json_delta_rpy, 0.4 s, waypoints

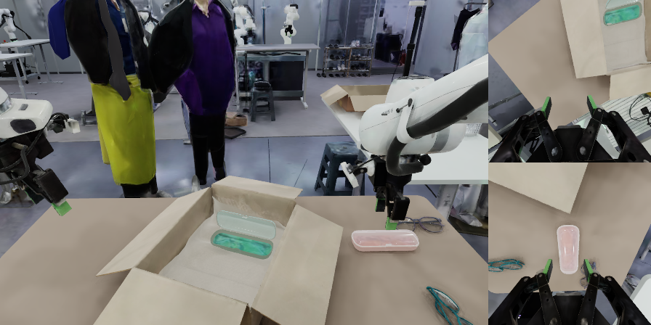R 566 -341 87, 0 -1 -100, 100 -1 0, 69. L 414 372 223, 23 -13 -97, -49 -87 0, 81. Camera -99 -18 565, 90 3 -44, 3 -100 -2

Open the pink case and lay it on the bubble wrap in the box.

{"right": {"position": {"x": 2.8, "y": -28.1, "z": -11.8}, "rotation": {"roll": 0.6, "pitch": 0.2, "yaw": 1.6}, "grip": 0.80}, "left": {"position": {"x": -0.2, "y": -0.1, "z": -0.1}, "grip": 0.92}}
